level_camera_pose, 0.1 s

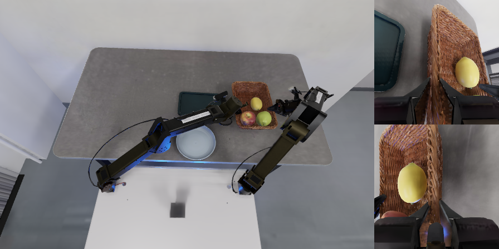R 447 829 551, -58 72 37, 77 64 -3, 12. L 264 824 554, 51 60 62, 77 -64 -1, 13. Camera 921, 2 88 48, 100 -2 0
R612707388442572537577564497012 L566706388551560562577436499013

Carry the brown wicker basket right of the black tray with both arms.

R612715387440572535576565497000 L568712388550560562578437498000
